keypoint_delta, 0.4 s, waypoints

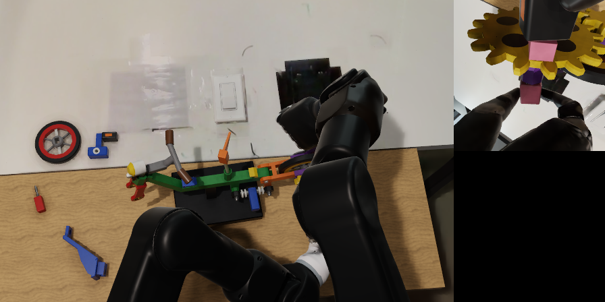R 174 940 396, 36 83 42, -83 49 -25, 22, tips 15 90 168, 14 129 188, 6 91 124, -8 97 116, -31 110 118. L 177 910 291, -6 -25 97, 86 48 17, 17, tips -11 100 162, -12 143 169, -3 110 116, 11 112 111, 35 114 109. Camera 1118, 0 94 35, 100 0 0

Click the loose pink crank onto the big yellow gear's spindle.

R502500487483512492519490503t500500500i500500500 L499498503484493497513509503t500500500i500500500
